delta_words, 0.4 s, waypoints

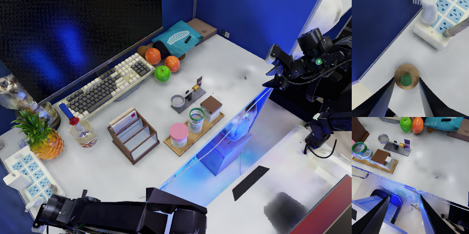R 335 582 567, -58 76 28, 43 0 90, 56. L -313 729 105, -48 87 5, 10 -1 100, 49. Camera 766, 0 83 56, 100 0 0

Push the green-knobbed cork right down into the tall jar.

R right 0 tipaway 0 open 1 L left 4 down 1 away 1 tipleft 1 close 41
